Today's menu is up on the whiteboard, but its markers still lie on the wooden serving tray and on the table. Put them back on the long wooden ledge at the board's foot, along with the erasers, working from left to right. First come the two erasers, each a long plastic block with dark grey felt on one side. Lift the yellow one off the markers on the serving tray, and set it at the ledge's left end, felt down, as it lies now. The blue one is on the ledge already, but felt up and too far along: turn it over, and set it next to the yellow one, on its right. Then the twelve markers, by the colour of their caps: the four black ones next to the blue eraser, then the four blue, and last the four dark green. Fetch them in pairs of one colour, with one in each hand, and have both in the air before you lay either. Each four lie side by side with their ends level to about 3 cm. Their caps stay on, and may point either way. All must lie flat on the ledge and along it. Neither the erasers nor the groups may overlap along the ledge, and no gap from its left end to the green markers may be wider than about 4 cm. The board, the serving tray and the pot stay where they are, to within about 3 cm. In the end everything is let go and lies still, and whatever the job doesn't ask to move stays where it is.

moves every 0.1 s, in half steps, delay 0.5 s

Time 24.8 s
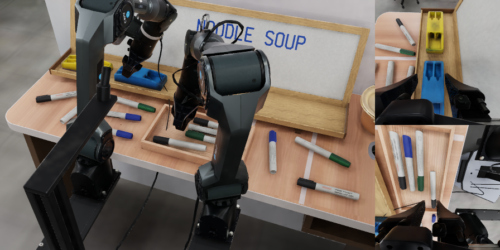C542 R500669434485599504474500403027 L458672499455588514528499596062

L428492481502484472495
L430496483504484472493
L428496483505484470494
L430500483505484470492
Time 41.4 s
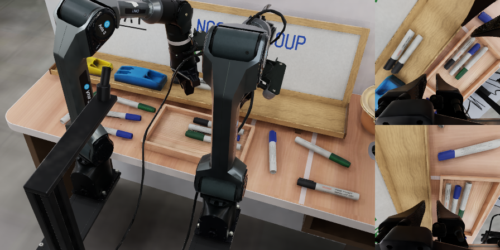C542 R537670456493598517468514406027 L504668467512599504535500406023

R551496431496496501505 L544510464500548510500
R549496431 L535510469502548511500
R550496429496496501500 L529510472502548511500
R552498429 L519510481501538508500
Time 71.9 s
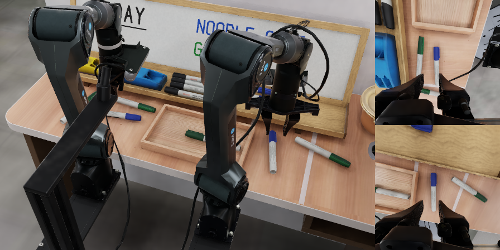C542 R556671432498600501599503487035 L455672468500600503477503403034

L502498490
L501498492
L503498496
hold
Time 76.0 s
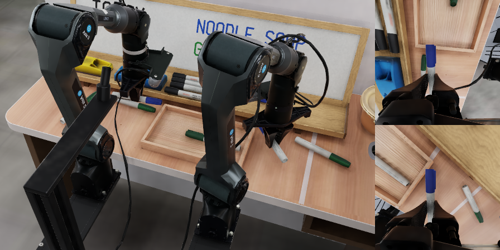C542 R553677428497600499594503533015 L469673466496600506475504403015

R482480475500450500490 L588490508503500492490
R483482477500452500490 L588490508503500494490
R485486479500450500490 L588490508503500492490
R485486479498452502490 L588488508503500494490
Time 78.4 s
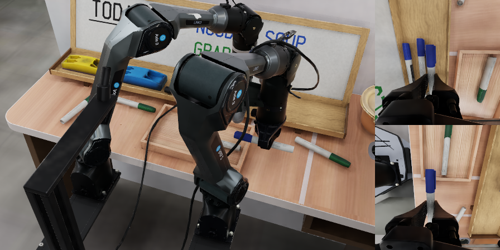C542 R546668418497600499532502595015 L539673470507599512468514406015

L506486503
L506486503
L506486503
L506486503
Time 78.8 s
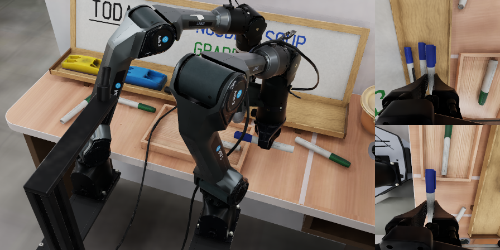C542 R546668418497600499532502595015 L541673471508599513467515407015

L504488503
L502492500
L500496500
hold
hold
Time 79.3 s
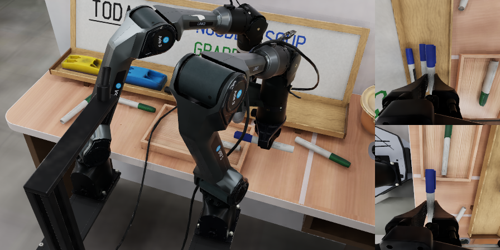C542 R546668418497600499532502595015 L542673471508599514467516407015

hold
hold
L500506500498500502490
L500518500497500506490
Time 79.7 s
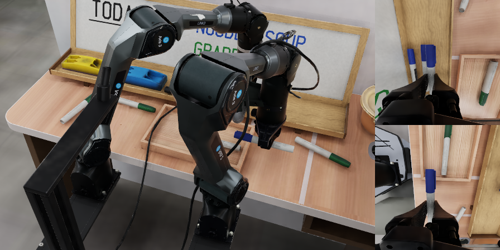C542 R546668419497600499532502595015 L542672471508599514467516407015

L500534502494500509490
L499550504492500511490
L497552504494500509490
L497546504497500506490
L499530506
L497522504
L497518504498500502514
L497518504498500502507
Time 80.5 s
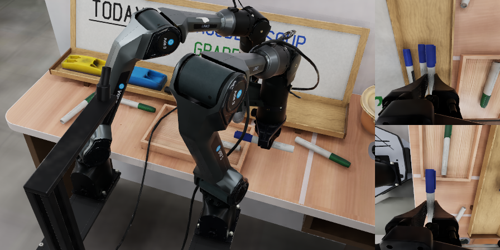C542 R546668419497600499532502595015 L543676471505599512467513407015

L497516504
L497514504
L498498502
L496482499
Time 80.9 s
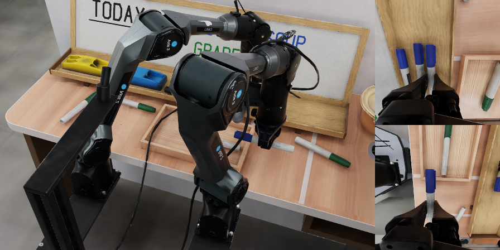C542 R546668419497600499532502595015 L542679471503599511467511406016

L485460496501494496500
L475438494503488492500
L450440494501480492500
L428456495498474498500
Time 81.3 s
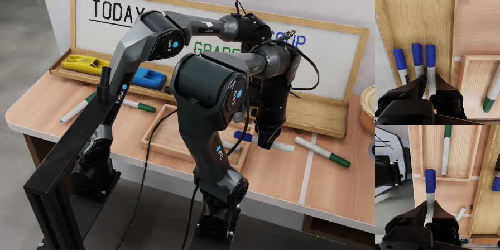C542 R546668419497600499532502595015 L542680471502599510466511406022

L413478496496472497500
L412488496496472497500
R498502510 L413494498497472493500
R497502520 L419494499499472492500
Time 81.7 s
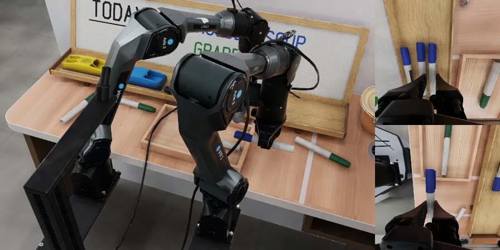C542 R546668419497600499532502595015 L541675471505599512469513406022

R495502544 L419496499500470490500
R492506564 L421496498500470490500
R492508576 L421498498500470490504
R491508582 L421498498500472490500
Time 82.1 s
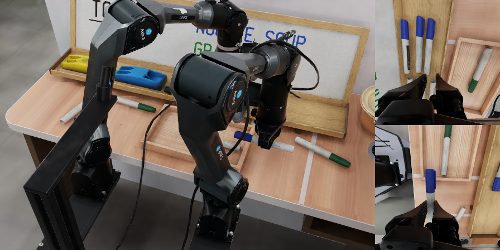C542 R546668419497600499532502595015 L526671470503599512483512402022

R491508584 L419498499500472490500
R491508584 L419498499500472490500
R489510583 L419498497500472490500
R489510583 L421500498500474490500
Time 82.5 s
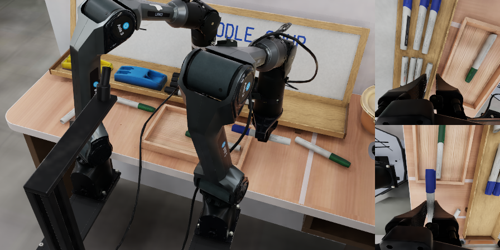C542 R545667425497600498531503595015 L512670471505599513498513401023

R489510583498502500490 L421500498500474490506
R489510583 L421500498500474490506
R489514581 L421498498500474490505
R488518575 L421498498501474492500
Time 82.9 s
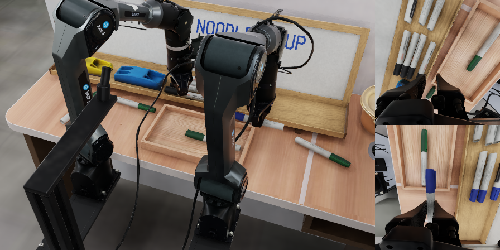C542 R543668438497600498531503595015 L497670471507599514515513402025

R489528567 L421500498501476492500
R488538563 L421500498501476492500
R492548539 L421500498500476490500
R497554522 L421500498500474490500
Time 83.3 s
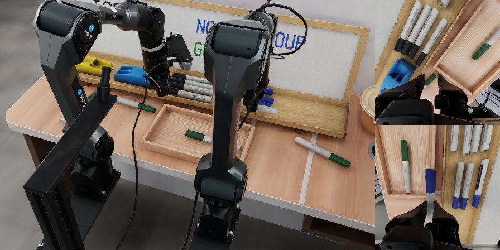C542 R542669453498600499531502595015 L483670471509599515531511406031

R500550510 L421500498500474490505
R501546504 L422502496499476492505
R500534500 L422502496499476492500
R498524498 L422500494499476492500
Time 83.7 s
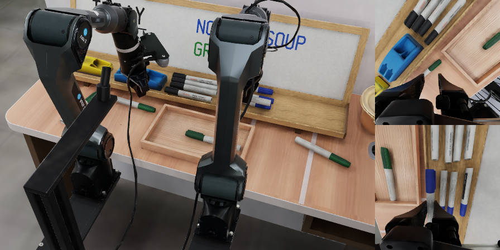C542 R540672464498600498532503595015 L470670471509598516543511410032

R498518498498500500514 L424500494500476490500
R498516498498500500507 L424502492500476490500
R498514498 L426504494498476489500
R500512498 L428502497498476489500
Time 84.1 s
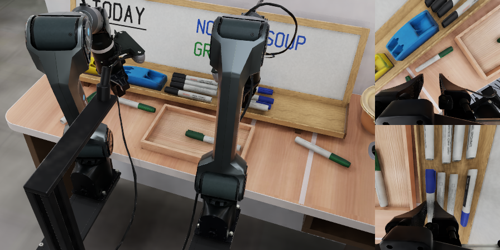C542 R540679466497600497532504595015 L454671472511598519559509419036

R500502498 L435500500500476490500
R500492498 L443498501500476490500
R495470491 L457498503500476490500
R490448486 L465498503500476490500
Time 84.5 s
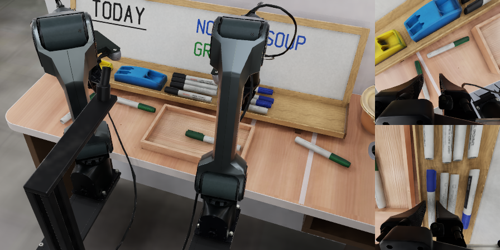C542 R540680466497600497532504595023 L439671472511597522570508429037

R475446468 L481498503499484492500
R463454454500502500500 L496498501499490492500
R455472440500504500507 L504498503499496494500
R452486432498504500507 L506498501501496494500
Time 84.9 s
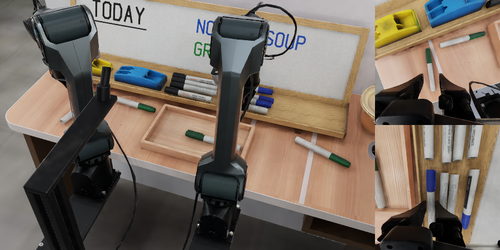C542 R540679466497600497532504595022 L428671471511597523580505440037

R450494429496504499508 L506496503
R450496433498504500505 L506498501
R468498457 L504498501
R472500461500502500505
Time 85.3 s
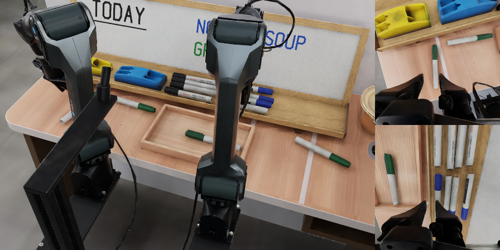C542 R536671462498600498532502595023 L424672471511596524584503446037

R474500461
R474500461
R475500466
R478500472502504500500
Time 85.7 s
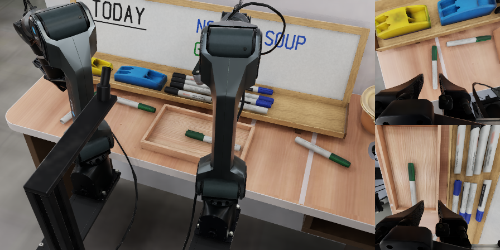C542 R527670451498600497534504594032 L424671471513596524585502447037

R483500477
R485500481
R490502488
R490502488
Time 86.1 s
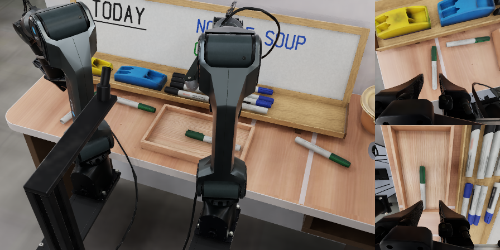C542 R523669445498600496534504594037 L424671471513596524585502448037

R490502486
R488502486
R490502486
R493502491
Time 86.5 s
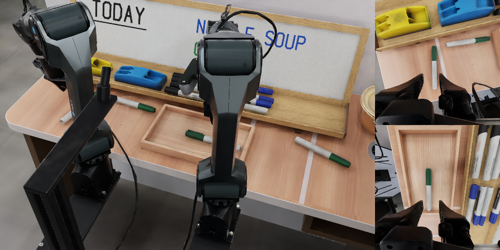C542 R520669441498600497535504594037 L424671472513596524585502448037

R497500495
hold
hold
hold
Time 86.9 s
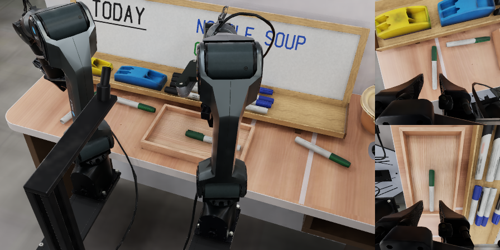C542 R519669440498600497535504593037 L424671472513596524585502448037

R498514498 L502512500
R498526498 L504524501
R498550498 L510548504
R498568498 L514570504
R498574498 L513572508500500502500
R500570500 L512568512
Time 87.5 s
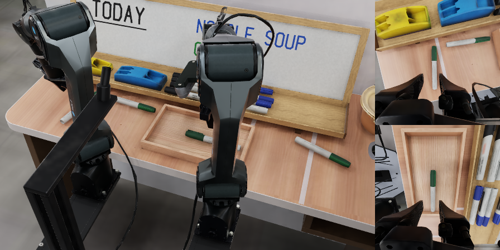C542 R518669439498600497535504593037 L424671472513596524585501448037

R499556504 L510554512
R499546504 L509544509
R500530502498502500489 L507528505502502502490
R500518500498502500489 L506516501500502502490
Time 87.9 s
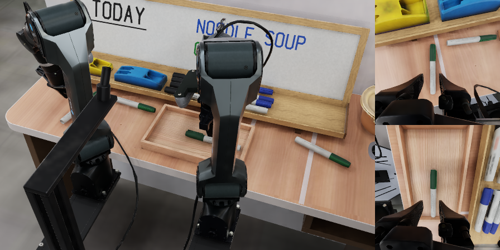C542 R518676438498600497535503593037 L425679472514596524586500449037

R500512498498502500494 L506510499500502500494
R500510498 L507508497
R500510498 L507508497
R500508498 L505506497
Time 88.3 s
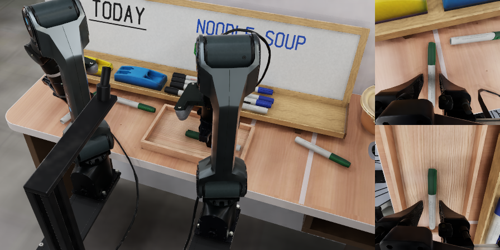C542 R518685438498600498536503593034 L426687474514596524587500450035

R500508498498500500474 L505506497500502502473
R500508498498500500474 L504504499500502502473
R500506498498500500485 L502502498500500500485
R500504498498498500485 L502502498500500500485
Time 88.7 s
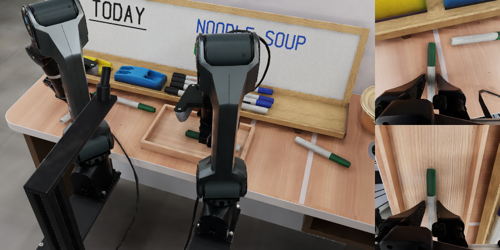C542 R518686438498600498537503593026 L427688474514596524587500450027

R500492498498498500485 L502490498500500500485
R500482498 L502478498
R505456497500500500490 L507450497500506500490
R507432497504502499490 L510426500502510502490
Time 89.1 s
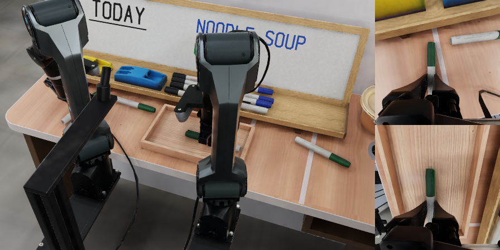C542 R518686438498600498537503593015 L427688474513596524586501450016

R522420487507502497490 L528420500506516503490
R538422478509502497490 L547426499506518503490
R554438466509502497490 L565444498506520503490
R563450461509500495490 L573456497506520503490
R568464454509500495490 L578470496508518503490
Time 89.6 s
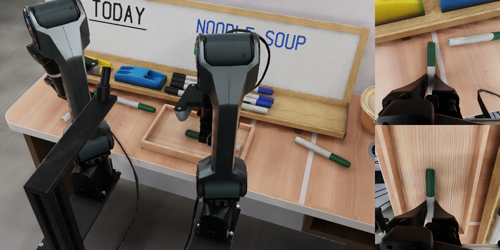C542 R518685437498600497537504593015 L427687474513596524586501449016

R571474448507500495490 L580482492506518503490
R571480446505500495490 L582488493506518503490
R571484446505500495490 L582490495506518503490
R569486446507498495490 L579488498510516504490
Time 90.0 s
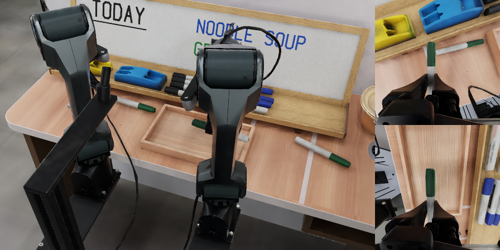C542 R523674434498600502539499592015 L436675474515595526579504439016

R567486448507498495490 L579488500510516504490
R556488454509498497490 L579490502510516504490
R547488461509500497490 L579490502510516504490
R537488471509500495490 L579488502512516504490
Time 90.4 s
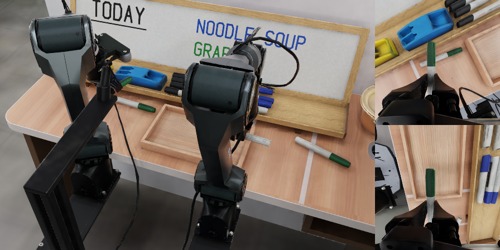C542 R535670427500600506542494591015 L452673472518595526570506429016

R530488476509500495490 L581488503512516504490
R518490487507500497490 L580488505510516504490
R509492493505498497490 L582488509510516502490
R502492498 L583486513512516502490
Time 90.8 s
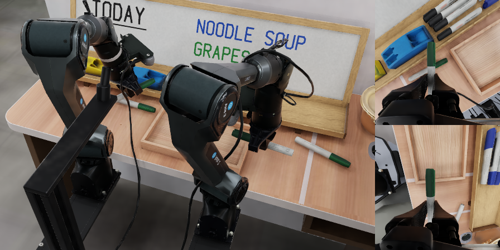C542 R545669420502600509543491590015 L464672472519594526563509423016

R502492500 L587484514512516502490
R502490500 L587484514512516502490
R502492500 L589482512512516500490
R502492500 L589482512512518500490
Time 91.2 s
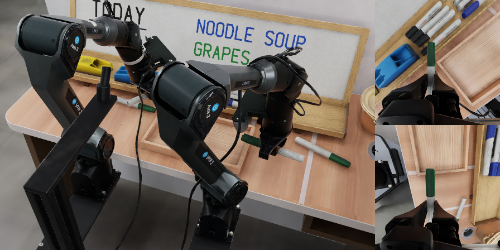C542 R550669415502599512543488589015 L478672470520594527553513416016

R502496500 L589484512512518500490
L591484512512518500490
L591482512512518498490
L591482512512518498490
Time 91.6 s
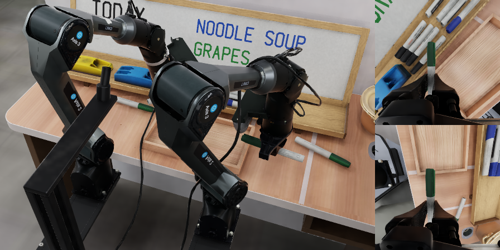C542 R550669415502599513543488589015 L494672469521594528541517411016

L593482511512518498490
L593482511511518498490
L593482511510518500490
L592482508510518500490
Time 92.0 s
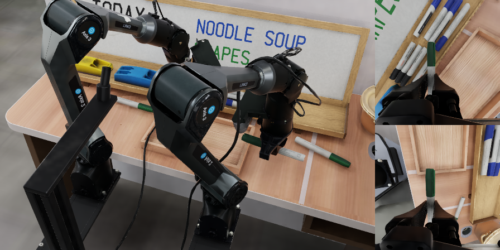C542 R550668415503599513543487589015 L509672468523593529530521407016

L588484506510518502490
L586484505510518502490
L586484505510518502490
L588484506510518502490
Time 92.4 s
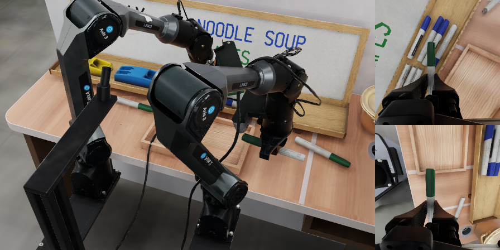C542 R550668415503599513543486589015 L524672468527592530519526405016

L588482506510520502490
L586482505510520502490
L586482505510520502490
L586484505510520502490
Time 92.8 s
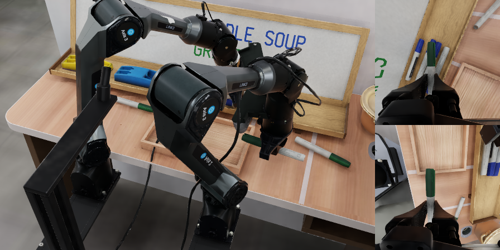C542 R550668415503599513543486589015 L537672468529591530509529405016

L586482505510520502490
L580482505510518502490
L570482503508516501490
L558482503508514501490
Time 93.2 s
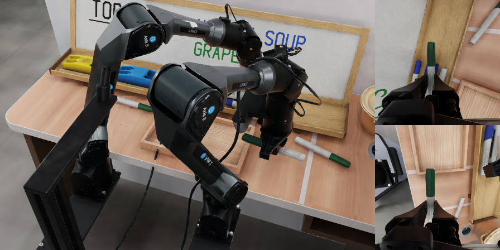C542 R550668415503599514543486589015 L552671467531590530498532405016

L546482505506512501490
L538482506506510499490
L532482505504508499490
L528482504504508499490
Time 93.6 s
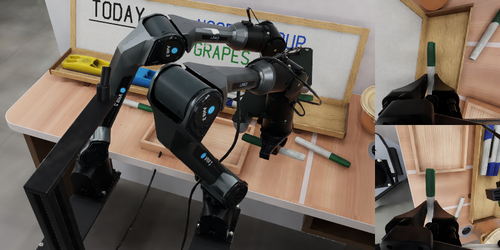C542 R550668415503599514543486589015 L568672467534589529485536408016

L520482503502506498490
L516482502502506498490
L518480503504506499490
L519480505504508499490
